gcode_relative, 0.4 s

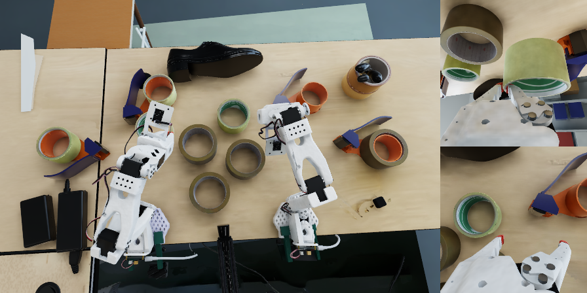R 238 -128 116, 38 5 -92, 5 -100 -3, 68. L 199 125 130, 63 -23 -74, 36 93 1, 3. Camera 6 14 696, 26 -3 -96, -5 -100 2

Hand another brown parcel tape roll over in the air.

T1 G91 G1 X-40.5 Y35.8 Z-4.2 A-1.4 B2.1 C15.5 S68.3
T2 G91 G1 X0.0 Y0.0 Z0.0 A0.0 B0.0 C0.0 S0.0
